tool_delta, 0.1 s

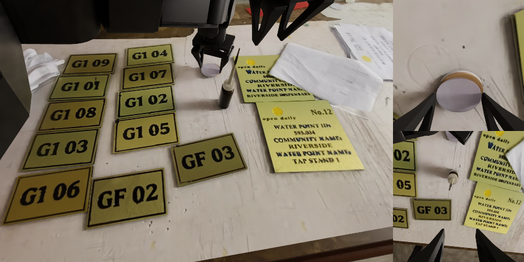R 113 152 259, -2 100 9, 96 -1 28, 41. L 49 364 444, 0 100 0, 94 0 -35, 61. Base. Camera 386, 1 86 50, 100 -1 0

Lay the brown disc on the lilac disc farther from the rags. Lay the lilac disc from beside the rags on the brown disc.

R500500500500500500499 L500500500500500500513
